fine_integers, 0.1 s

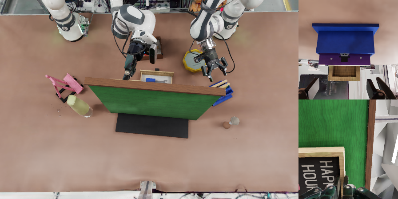R 537 -79 371, 96 -28 1, -1 1 100, 8. L 414 416 119, 82 39 -41, -43 90 -1, 85. Camera 870 30 1042, -34 -1 -94, 0 100 -2
53716,-7947,37063,13232,9914,9956,820,41449,41626,11880,-4441,19590,2785,8493

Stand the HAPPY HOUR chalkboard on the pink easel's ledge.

53618,-8133,37060,13321,9921,9839,23,41452,41634,11881,-4434,19589,2800,8539
